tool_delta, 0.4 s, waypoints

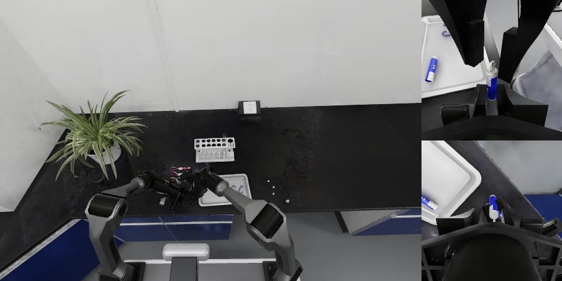R -101 817 347, -29 96 7, -65 -14 -74, 28. L -123 862 348, 76 62 -18, -19 -5 -98, 12. Camera 921, -2 77 63, 100 3 0

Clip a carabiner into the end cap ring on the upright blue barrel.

R517463472505498489501 L485497502501495498488
